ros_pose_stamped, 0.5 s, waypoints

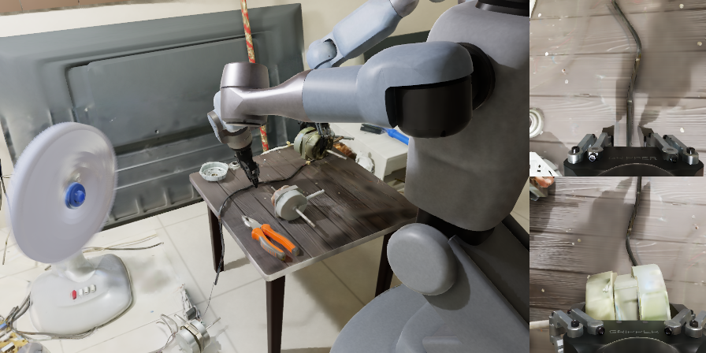R 568 -194 501, -2 9 -100, 99 -15 -3, 93. L 625 8 429, 8 -33 -94, -97 19 -16, 31. Camera -285 779 1196, 63 -57 -53, -67 -74 0
right_pose: {position: {x: 0.5679, y: -0.1937, z: 0.5007}, orientation: {x: -0.757, y: -0.651, z: -0.024, w: 0.041}}
right_gripper: {position: 0.0929}
left_pose: {position: {x: 0.6253, y: 0.0081, z: 0.4293}, orientation: {x: 0.615, y: -0.770, z: 0.157, w: 0.070}}
left_gripper: {position: 0.0308}

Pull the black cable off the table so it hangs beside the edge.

right_pose: {position: {x: 0.5731, y: -0.1933, z: 0.5073}, orientation: {x: -0.758, y: -0.650, z: -0.030, w: 0.038}}
right_gripper: {position: 0.0522}
left_pose: {position: {x: 0.6257, y: 0.0106, z: 0.4249}, orientation: {x: 0.616, y: -0.770, z: 0.153, w: 0.071}}
left_gripper: {position: 0.0000}
